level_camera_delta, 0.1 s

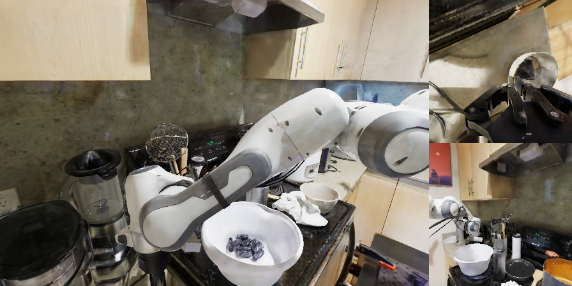R -116 547 387, 10 99 -14, 38 -17 -91, 6. Camera 548, 1 31 95, 100 -3 0

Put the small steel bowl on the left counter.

R493514495496498502534
